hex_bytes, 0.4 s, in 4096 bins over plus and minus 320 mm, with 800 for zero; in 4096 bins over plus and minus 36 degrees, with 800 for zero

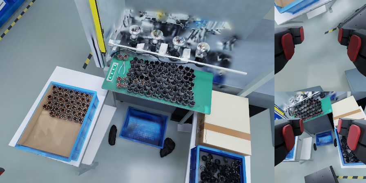R 352 612 -106, -2 61 79, 87 40 -28, 106. L -590 889 -37, 1 100 -1, 76 -1 -65, 106. Base. Head 0 32. Camera 1216, 2 89 45, 100 -2 0

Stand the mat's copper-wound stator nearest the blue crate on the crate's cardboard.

8008008008008008000008008008008008008000008807D77F6800800
